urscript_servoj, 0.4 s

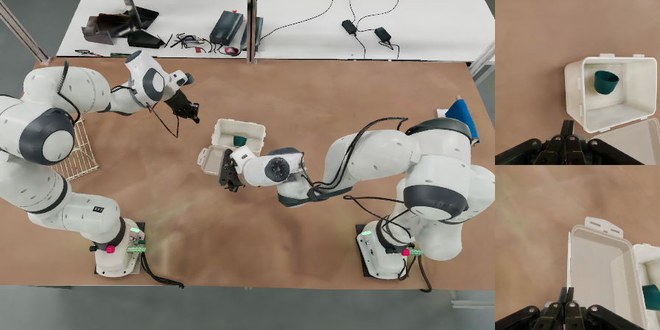R joints 100 12 -30 -133 -37 174 23, 200 86 186, 33 45 -83, 94 -17 29, 3. L joints -7 2 -19 -134 -39 136 14, 446 226 191, -8 -47 -88, -15 -87 47, 0. Camera -246 16 1182, 44 0 -90, 1 -100 1
servoj([1.7379, 0.2072, -0.5267, -2.3207, -0.6403, 3.0426, 0.4081]) # right
rq_move(245) # right
servoj([-0.1307, 0.0412, -0.3363, -2.3424, -0.6754, 2.3803, 0.2366]) # left
rq_move(255) # left

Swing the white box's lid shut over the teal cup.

servoj([1.4239, 0.1040, -0.2089, -2.3182, -0.0657, 2.9531, -0.1562]) # right
rq_move(254) # right
